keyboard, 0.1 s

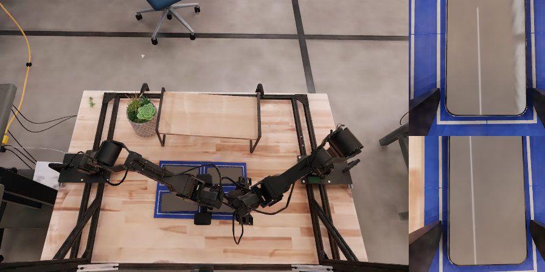R 133 1004 166, -41 91 1, 4 1 100, 78. L 29 1006 171, 36 93 -2, -3 -1 -100, 79. Camera 1028, 1 91 42, 100 -1 0

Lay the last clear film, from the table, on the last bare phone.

L> r1
